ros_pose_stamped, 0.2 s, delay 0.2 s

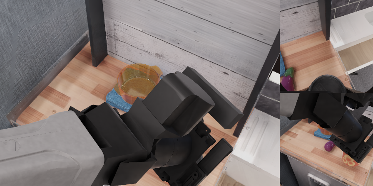R 246 -101 70, 61 -23 -76, -36 -93 -1, 61. Camera 10 -169 600, 49 30 -81, 52 -85 0
pose: {position: {x: 0.2464, y: -0.1006, z: 0.0699}, orientation: {x: 0.921, y: -0.174, z: 0.343, w: 0.058}}
gripper: {position: 0.0612}

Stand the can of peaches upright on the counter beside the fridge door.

pose: {position: {x: 0.2435, y: -0.1057, z: 0.0457}, orientation: {x: 0.924, y: -0.165, z: 0.341, w: 0.060}}
gripper: {position: 0.0199}
